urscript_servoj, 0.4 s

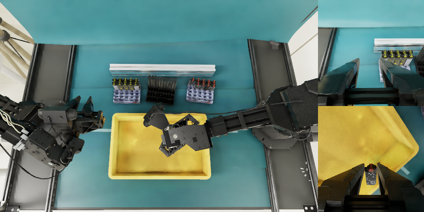R joints 11 25 -5 -7 88 56, -51 -74 100, 20 -27 -94, 69 -64 33, 19. L joints -37 -12 44 53 105 -136, 43 258 215, 94 -4 -35, -3 -100 3, 32. Camera -158 24 806, 29 -1 -96, 0 -100 1
servoj([0.1995, 0.4286, -0.0851, -0.1207, 1.5407, 0.9707]) # right
rq_move(186) # right
servoj([-0.6430, -0.2039, 0.7682, 0.9286, 1.8353, -2.3665]) # left
rq_move(139) # left

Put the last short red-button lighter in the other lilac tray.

servoj([0.1813, 0.3022, 0.0020, -0.2308, 1.5346, 1.5891]) # right
rq_move(238) # right
rq_move(137) # left
